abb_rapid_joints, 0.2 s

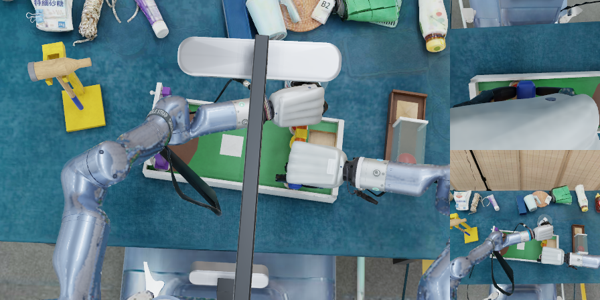R joints 59 -65 -12 -82 -126 69 10, 298 -123 135, -17 20 -96, 9 98 19, 25, tips -6 97 114, -23 116 144, -25 79 89, -39 79 74, -58 82 68. L joints -83 -106 -13 -38 117 46 15, 486 -138 136, 48 -20 -85, -10 -98 18, 26, tips 3 96 120, 24 118 144, 24 77 86, 39 75 74, 56 75 66. Camera 32 7 1244, 28 2 -96, 6 -100 0
T_ROB_R: MoveAbsJ [58.5,-65.0,-12.3,-81.7,-125.5,69.4,9.7], vmax, fine, tool0;
T_ROB_R: g_MoveTo 25.5;
T_ROB_R: Set_thumb [-5.9,96.8,113.9];
T_ROB_R: Set_index [-22.5,116.4,143.7];
T_ROB_R: Set_middle [-24.7,79.1,88.7];
T_ROB_R: Set_ring [-39.0,79.1,73.7];
T_ROB_R: Set_little [-57.5,82.1,67.9];
T_ROB_L: MoveAbsJ [-82.5,-105.7,-12.5,-38.0,117.5,46.4,15.4], vmax, fine, tool0;
T_ROB_L: g_MoveTo 25.9;
T_ROB_L: Set_thumb [3.2,96.0,120.3];
T_ROB_L: Set_index [23.8,117.6,143.6];
T_ROB_L: Set_middle [24.1,77.3,86.3];
T_ROB_L: Set_ring [39.5,74.9,74.3];
T_ROB_L: Set_little [56.3,75.4,65.9];

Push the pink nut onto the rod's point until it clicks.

T_ROB_R: g_MoveTo 0.0;
T_ROB_R: Set_thumb [-5.9,96.7,114.1];
T_ROB_R: Set_index [-22.5,115.9,143.5];
T_ROB_R: Set_middle [-24.7,79.1,88.6];
T_ROB_L: MoveAbsJ [-81.5,-104.5,-13.6,-42.3,116.6,44.8,18.4], vmax, fine, tool0;
T_ROB_L: g_MoveTo 0.0;
T_ROB_L: Set_thumb [3.2,95.9,120.4];
T_ROB_L: Set_index [23.8,117.1,143.5];
